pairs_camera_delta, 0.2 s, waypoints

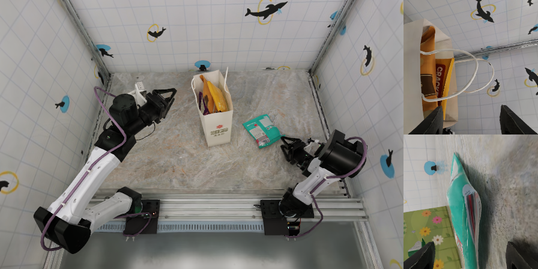R 371 37 1008, -47 -53 70, 21 71 68, 53. L -99 -129 739, 63 -60 49, 26 -44 -86, 44. Camera 943, -3 -49 -87

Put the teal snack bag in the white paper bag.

R: position x=-8 y=-20 z=+9 rotation rx=+0.3 ry=+0.2 rz=+0.9 grip=+1 | L: rotation rx=-0.1 ry=+0.0 rz=+0.0 grip=+1
